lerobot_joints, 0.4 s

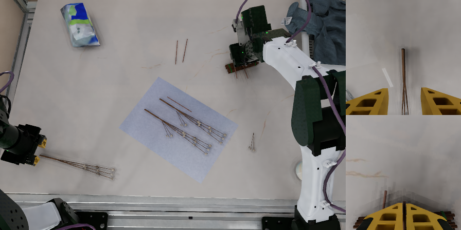R joints 15 131 100 -33 -1 -1, 522 -172 21, 41 12 -90, 26 -96 -1, 1. L joints 30 81 50 -61 2 -45, 186 406 63, -1 -5 -100, 97 -25 0, 28. Camera 0 -4 856, 35 5 -93, 3 -100 -4
{"right_j1.pos": 14.7, "right_j2.pos": 131.0, "right_j3.pos": 100.3, "right_j4.pos": -33.3, "right_j5.pos": -0.7, "right_j6.pos": -1.1, "right_grip.pos": 1, "left_j1.pos": 30.2, "left_j2.pos": 81.2, "left_j3.pos": 50.0, "left_j4.pos": -60.9, "left_j5.pos": 2.2, "left_j6.pos": -45.4, "left_grip.pos": 30}

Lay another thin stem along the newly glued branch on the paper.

{"right_j1.pos": 22.5, "right_j2.pos": 121.5, "right_j3.pos": 95.8, "right_j4.pos": -33.7, "right_j5.pos": -2.1, "right_j6.pos": -3.9, "right_grip.pos": 0, "left_j1.pos": 30.2, "left_j2.pos": 81.2, "left_j3.pos": 50.0, "left_j4.pos": -60.9, "left_j5.pos": 2.2, "left_j6.pos": -45.4, "left_grip.pos": 30}
